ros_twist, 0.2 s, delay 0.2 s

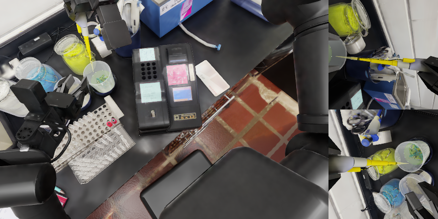R 585 -20 331, 57 26 -78, 0 95 32, 29. L 516 92 194, 67 -66 -34, -70 -71 0, 39. Camera 160 26 674, 26 -19 -95, -58 -81 0

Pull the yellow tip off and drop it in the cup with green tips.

right_twist: {linear: {x: 0.000, y: 0.000, z: 0.000}, angular: {x: 0.00, y: 0.00, z: 0.00}}
right_gripper: {position: 0.000}
left_twist: {linear: {x: 0.049, y: -0.063, z: -0.026}, angular: {x: 0.08, y: -0.10, z: -0.05}}
left_gripper: {position: 0.030}
